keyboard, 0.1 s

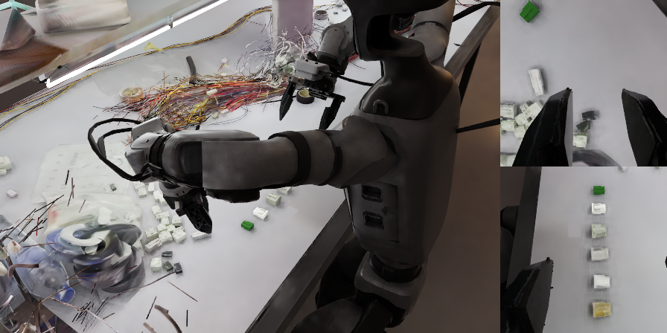R 100 515 778, -40 67 -62, -83 1 55, 79. L -70 545 540, 34 94 7, 20 0 -98, 33. Camera 656, 0 63 78, 100 0 0

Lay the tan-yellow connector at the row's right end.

esc
